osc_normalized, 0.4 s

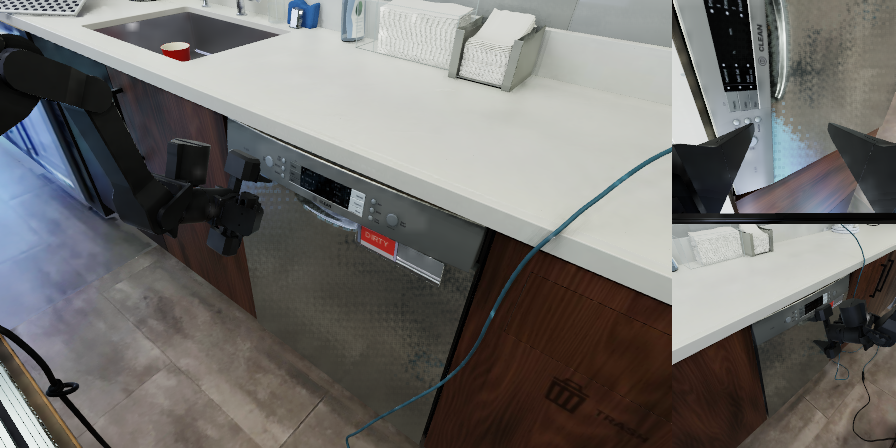R 524 104 -131, 89 2 -46, -46 0 -89, 86. Camera 122 -410 332, 60 49 -63, 64 -77 1

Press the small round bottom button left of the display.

[0.099, 0.041, -0.050, 0.004, -0.123, 0.002, -1.00]
